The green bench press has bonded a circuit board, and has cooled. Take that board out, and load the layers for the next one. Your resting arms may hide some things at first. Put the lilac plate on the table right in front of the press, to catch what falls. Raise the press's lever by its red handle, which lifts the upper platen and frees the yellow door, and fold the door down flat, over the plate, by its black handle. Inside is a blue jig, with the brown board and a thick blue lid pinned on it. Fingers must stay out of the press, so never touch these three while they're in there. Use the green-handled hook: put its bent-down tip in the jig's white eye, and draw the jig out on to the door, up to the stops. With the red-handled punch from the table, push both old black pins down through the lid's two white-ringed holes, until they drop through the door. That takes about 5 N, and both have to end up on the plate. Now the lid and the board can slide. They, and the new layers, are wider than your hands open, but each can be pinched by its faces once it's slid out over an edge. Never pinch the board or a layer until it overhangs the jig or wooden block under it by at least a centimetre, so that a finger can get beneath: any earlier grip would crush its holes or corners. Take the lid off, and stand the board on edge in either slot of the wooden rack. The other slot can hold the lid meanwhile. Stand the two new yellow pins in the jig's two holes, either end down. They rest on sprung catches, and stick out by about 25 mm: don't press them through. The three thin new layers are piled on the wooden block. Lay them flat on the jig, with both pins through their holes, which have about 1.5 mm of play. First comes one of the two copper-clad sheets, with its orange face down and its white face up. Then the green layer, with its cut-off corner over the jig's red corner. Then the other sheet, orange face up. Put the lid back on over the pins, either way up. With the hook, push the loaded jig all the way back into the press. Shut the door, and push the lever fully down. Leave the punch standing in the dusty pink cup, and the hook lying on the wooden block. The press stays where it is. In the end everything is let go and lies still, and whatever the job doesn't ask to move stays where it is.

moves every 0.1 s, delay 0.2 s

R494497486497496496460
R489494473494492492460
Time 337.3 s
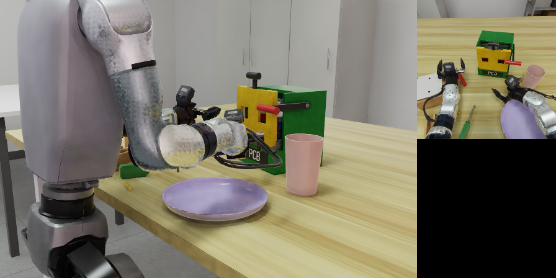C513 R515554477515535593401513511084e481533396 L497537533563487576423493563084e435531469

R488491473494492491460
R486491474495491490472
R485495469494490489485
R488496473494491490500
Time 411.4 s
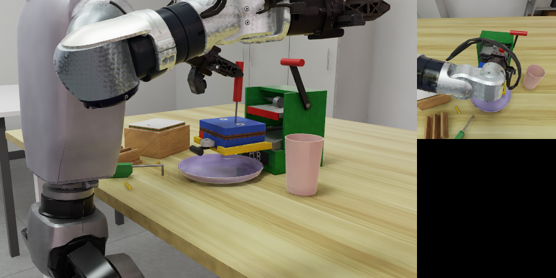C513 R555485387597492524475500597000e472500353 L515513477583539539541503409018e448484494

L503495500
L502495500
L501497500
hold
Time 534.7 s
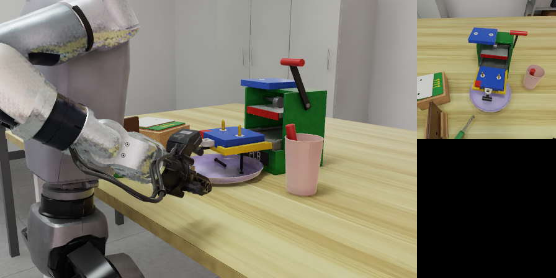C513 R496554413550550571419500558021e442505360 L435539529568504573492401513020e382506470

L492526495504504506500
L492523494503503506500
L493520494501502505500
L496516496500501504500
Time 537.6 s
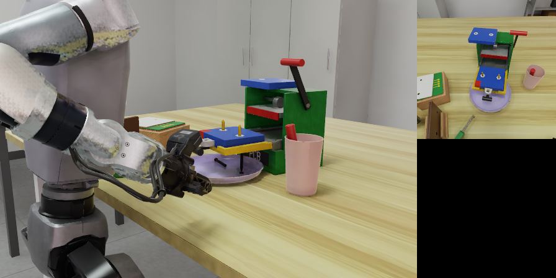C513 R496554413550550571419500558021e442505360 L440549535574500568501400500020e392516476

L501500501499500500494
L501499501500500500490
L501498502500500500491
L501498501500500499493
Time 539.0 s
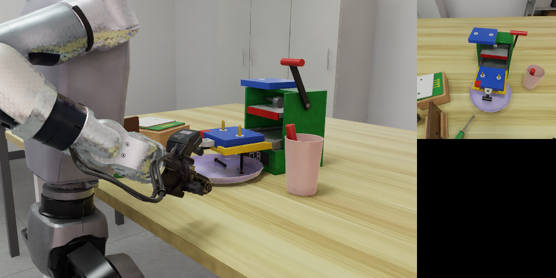C513 R496554413550550571419500558021e442505360 L441549536574501568501400500003e392515477

R506475521507488493508 L510477498497506501500
R509467528510484490500 L521472495495512500500
R509465529511484490500 L531470494493516499500
R508466528511484490500 L534471493492518499500
R507467527511484490500 L534472492491519499500
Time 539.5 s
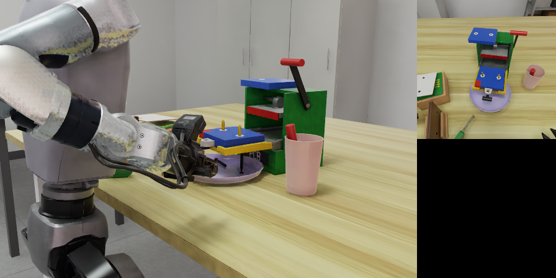C513 R498547420543540581411503546028e447506358 L444544534580508560506400506003e390510479

R506469526510484489500 L533473491491519499500
R505470525510483488500 L532474490491519499500
R504472523509484488500 L529478487490518501500
R504475521508484488500 L527478485490518501500
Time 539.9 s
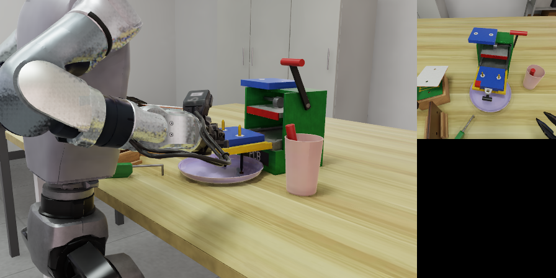C513 R501536430529524593404511527028e456511358 L456535532591515538510402514003e392504485

R504477519507485487500 L525480482490518501500
R503478519507485487500 L524481480490519500500
R502480517507485487500 L523483476490519501500
R501481516506484486500 L521484473490519501500
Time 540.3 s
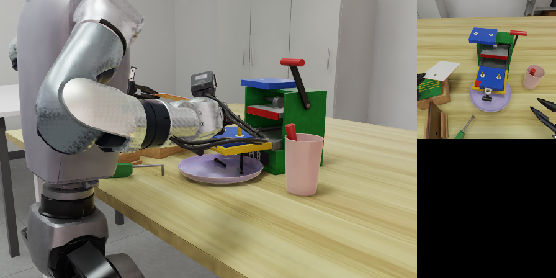C513 R502527438512512599403524509028e466515359 L466529526597522514518404523003e397501489

R502483515505485486500 L519487468490519501500
R502484514505485485500 L519486466490518500500
R501486513505486485500 L518488463490518500500
R501487512504486484500 L518487460489518499500
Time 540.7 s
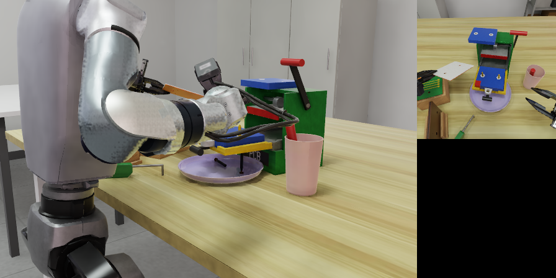C513 R502521444494504600409541492028e475518363 L474526516596526488529408528003e403501493

R501492507502491489500 L513489473492513498500
R502494506501491488500 L513488473493512498500
R502494508502490486500 L514488469492514499500
R503494507502492488500 L512488475494511498500
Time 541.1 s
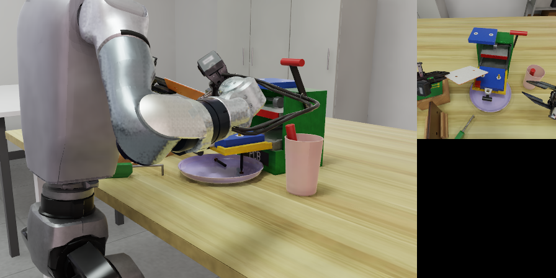C513 R502517448479502598418554481028e483520368 L478524504591527467537413531003e406501494

R503497505502493489500 L512489477494510498500
R503497505502493489500 L512489478494510498500
R504496506502493488500 L513487477494511498500
R503497504502495491500 L510489484495508498500
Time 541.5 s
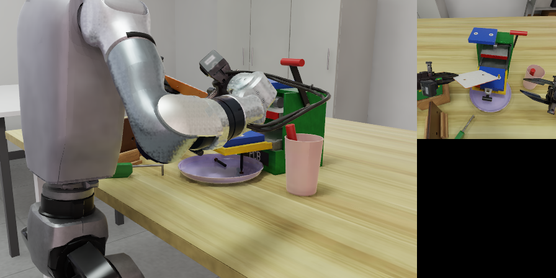C513 R502516450469504595429565474028e488520372 L481523495584526452544416531003e409502495

R504498505502494488500 L506491492497504498500
R504498507503491484500 L505492498498501497500
R503499509502493486500 L504491500499499496500
R501500508501496491500 L505491501499499496500
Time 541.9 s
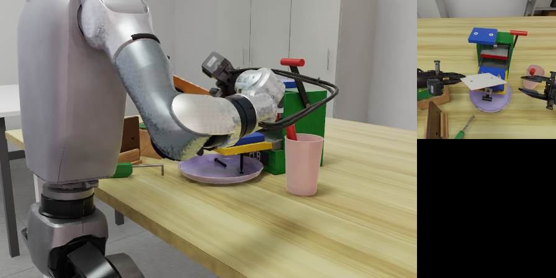C513 R502516452461507592440574469028e492521376 L483522489579525444548418531003e412503496

R500499508501497494500 L504491501500499496500
R500497509502497494500 L504491502500499496500
R500497509502498494500 L503493502
R500497509502498494500 L503495501
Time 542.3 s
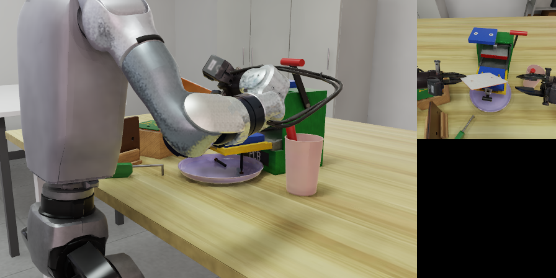C513 R501517455456510589450580466028e495521380 L484522489579523444547418532003e412503496

R502496507502499496500 L502496500
R503494505502500497500 L501498500
R503494502
R503493502
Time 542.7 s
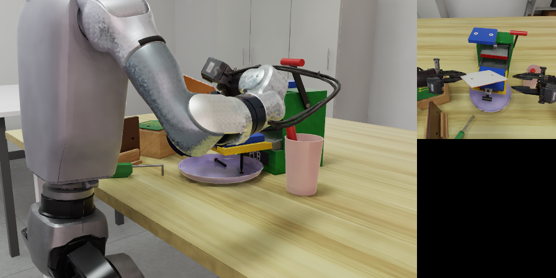C513 R501518457455512588454582465028e496521383 L485520489580522444545417532003e412503496

R503493502
R503493502
R503494501
R503496501
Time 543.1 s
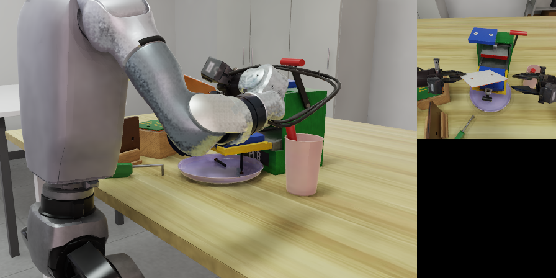C513 R501518457455512588454582466028e496521383 L485520489580521444545417532003e412503496

R502497501
R501499500
hold
hold
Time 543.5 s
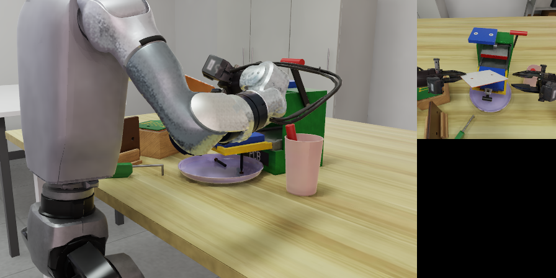C513 R501517458455511589455583467028e496521383 L485520490580521444545417532003e412503496

R497502506
R494503510501501501500
R492505513
R493503509
R494503508
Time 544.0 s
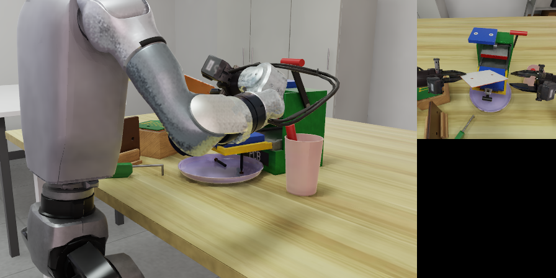C513 R501517460456510589454583468028e496522384 L485520489580521444545417532003e412503496

R494502508
R494502509
R494502508
R494502508
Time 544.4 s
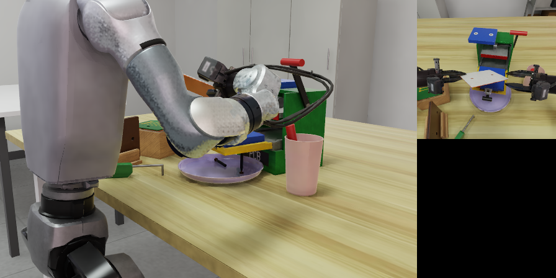C513 R499518462457510590454583468028e495523386 L485520489580521444545417532003e412503496

R494501508
R495501505501499500494
R496501503501499500494
R497501501500499500487
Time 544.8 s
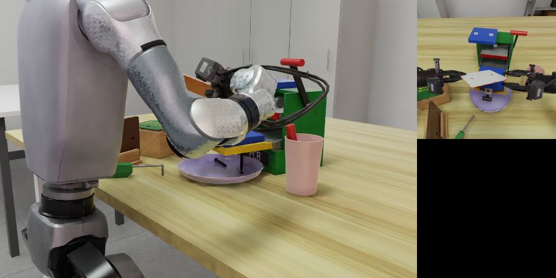C513 R498518465457510590454583469027e495524387 L485520489580521444545417532003e412503496

R498501501499499500487
R498501501500499500490
R497501501500499499493
R498501501500499500495
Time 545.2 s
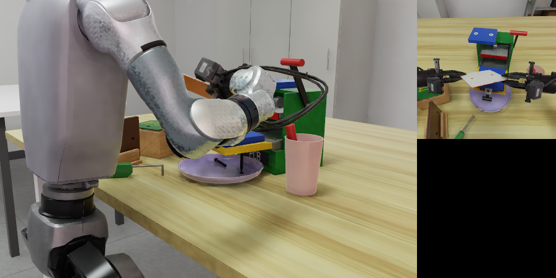C513 R498518465457509590454583469010e495524388 L485520489580521444545417532003e412503496

hold
hold
hold
R499499500500500500504
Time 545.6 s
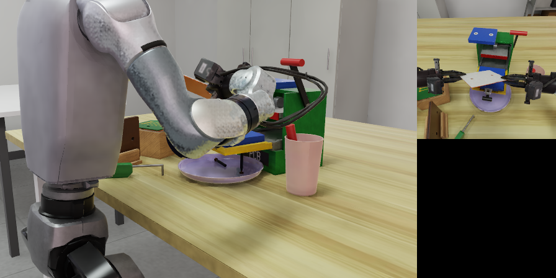C513 R498518465456510589454583468003e495524388 L484520490580522444545417532003e412503496

hold
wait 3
L499499500500501500521
L499499500500501500521
L491500506500500501513
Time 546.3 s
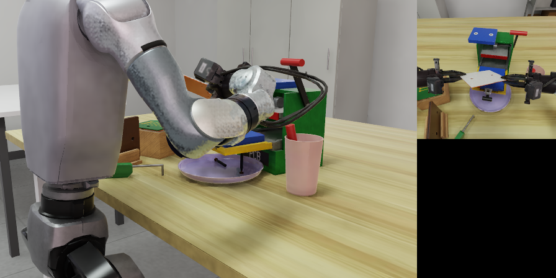C513 R497518465456510589454583468003e495524388 L485520490580521444544416532007e412503496

L483500511
L476497520498495504500
L474495526495491506500
L482496524491487509500
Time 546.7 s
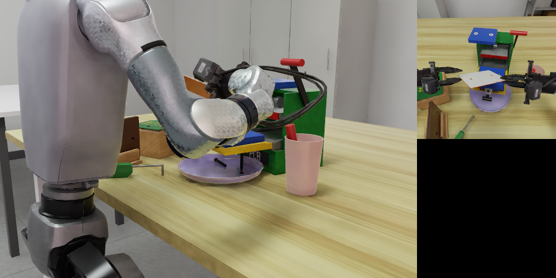C513 R497518465456510589454583468003e495524388 L481518492581521445544417533023e411502496

L492497520489484509500
R503501506497507498500 L498500516489483511500
R506501512494513495500 L499501515489482511500
R509504514493517492500 L500502515489482511500
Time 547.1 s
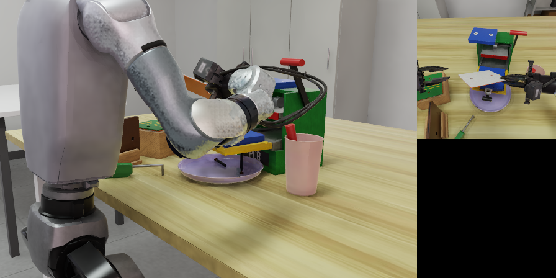C513 R497518465457510590454583468003e495524388 L476516500587524456545424548023e405496495

R511507514495518491500 L500503515488482511500
R512512511497518489500 L500505516488482511500
R511514510499517488500 L498507516488482511500
R511514507500517486500 L498511516488482512500
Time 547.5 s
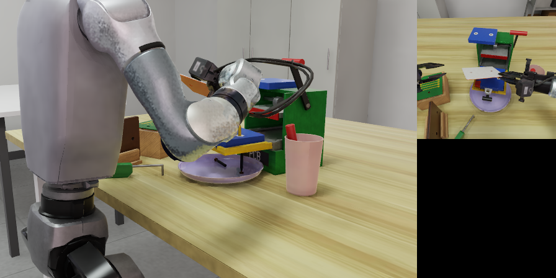C513 R500519470476519595455585472003e493525387 L476516505591529472541437566023e401489494

R511513506502516485500 L497513516488482512500
R510512504503514484500 L497516517488481512500
R509512503504513483500 L497518517489481512500
R506511502505512483500 L497521517489482512500
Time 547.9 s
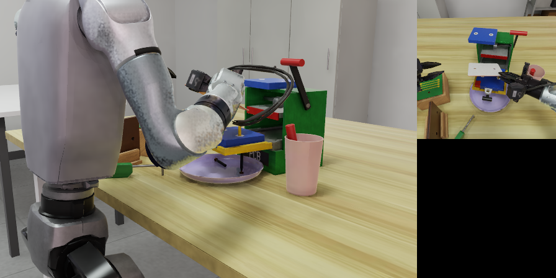C513 R505524472499519598463591482003e488528386 L476518510592537487531452582023e400485492

R505511501505511482500 L496524517489482512500
R504513500505510482500 L496526518489482512500
R503515499505509482500 L495528517489482512500
R500523500505507485500 L495530517489482512500
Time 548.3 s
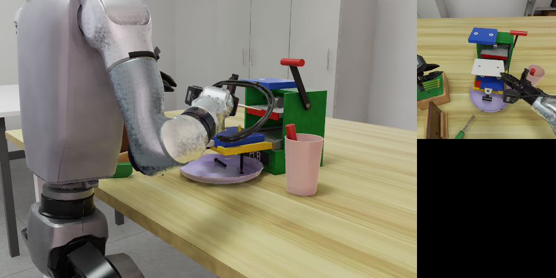C513 R508528472517511598480598492003e483530385 L476524516588547501517467593023e400485493

R498529500504505488500 L494530517489481512500
R497523501502502493500 L494530517490482512500
R496512501500500497500 L493528517491483512500
R495503502 L493521513493487509500
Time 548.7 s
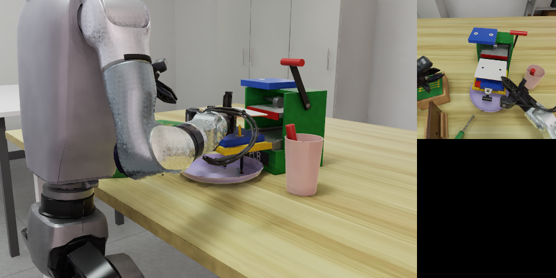C513 R510535471528502596496600499003e479531385 L477533520581558510501481598023e403488494

R495501502 L493518510496491507500
R495501502 L494516507498495505500
R495501502 L496514506499496503500
R496500501 L496511506500497503500
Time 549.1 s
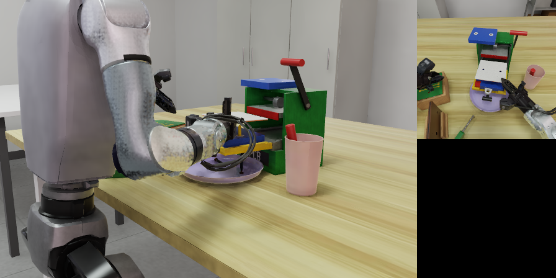C513 R509537471528501596498600499003e479532385 L476540523573566516488489599023e405492496

R497500501 L497510505500497503500
L496511504499498503500
L497510505500498502500
L497509505500498502500
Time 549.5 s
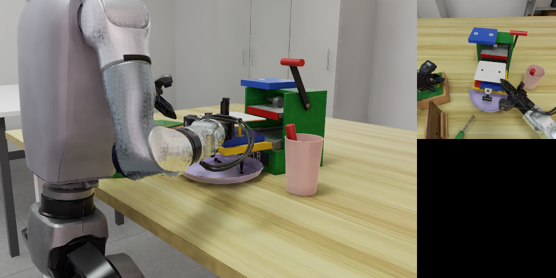C513 R508537472527501596498600499003e478532385 L476544524571568517485491598023e407494496

L497507504
L496504504
L496503503
L497502502
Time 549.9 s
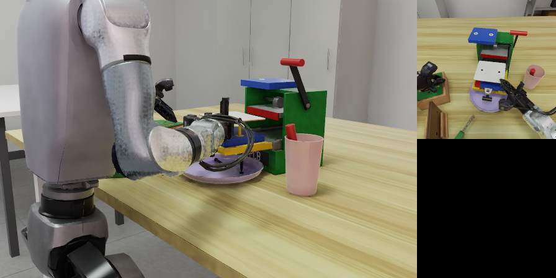C513 R508537472527501596498600499003e478532385 L476546524571568517483493598023e408495496

L496502502
L496502502
L497502502
L498500502
L499500502
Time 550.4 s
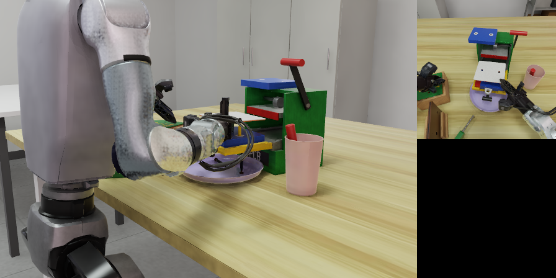C513 R508537472527501596498600499003e478532385 L475547525570569518483492598023e407495496

hold
hold
hold
hold
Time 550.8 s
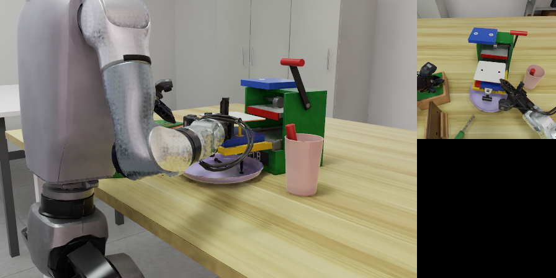C513 R508537472527501596498600499003e478532385 L475547525570569519483491598023e407495496

R500503499501501499500
R499506498501501498500
R499507498
R500507499500501498500
R500507500
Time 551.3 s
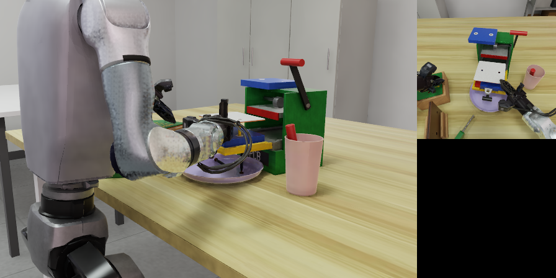C513 R508538471528500596499600500003e478532385 L475547525570569519483491598023e407495496

R500508499
R500508499
R501507500
R501507501
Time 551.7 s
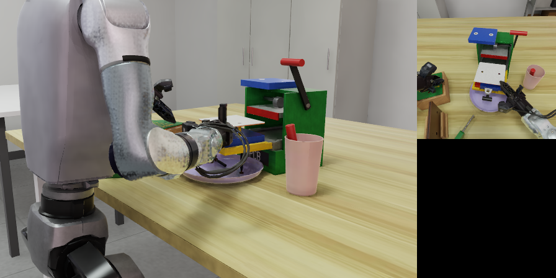C513 R508540471529499596501600500003e477532385 L475547525570569519483491598023e407495496

R500507502
R500508501
R500507501
R500504500
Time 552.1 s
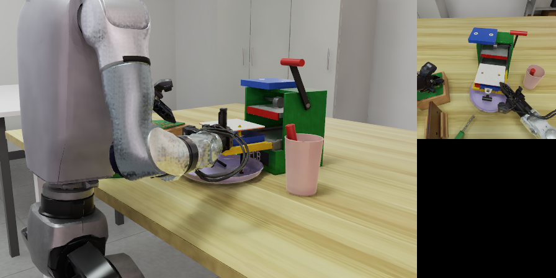C513 R508542471529500596501600500003e478532386 L475547525570569519483491598023e407495496

R500502500
hold
hold
hold
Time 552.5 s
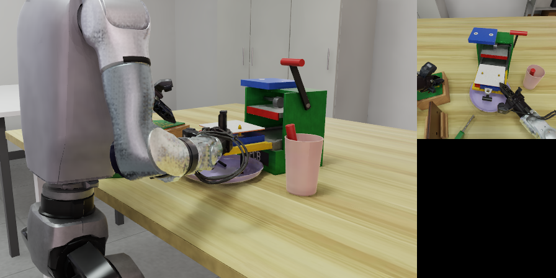C513 R508543471529499596501600501003e478532386 L475547525570569519483491598023e407495496

hold
hold
hold
R500500500
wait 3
